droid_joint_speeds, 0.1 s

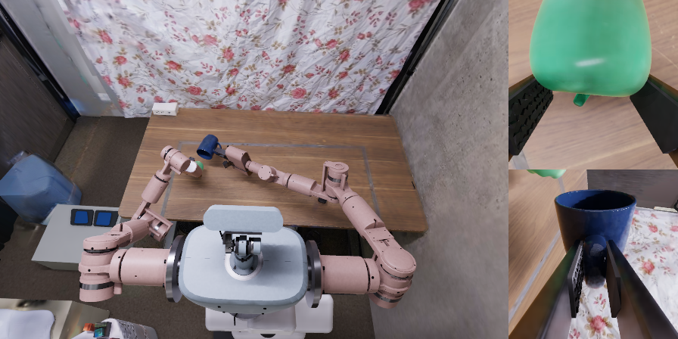R joints -25 103 -4 -44 -51 5 27, 622 166 162, 53 81 -23, 3 26 97, 16. L joints -120 -90 121 -98 -12 105 -17, 547 291 71, 30 -10 -95, -31 -95 0, 62. Camera -176 -22 1248, 54 1 -84, 4 -100 1

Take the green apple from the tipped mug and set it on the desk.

[0.00, 0.00, 0.00, 0.00, 0.00, 0.00, 0.00, 1.00, 0.09, 0.00, -0.10, 0.04, 0.07, -0.09, 0.09, 0.39]
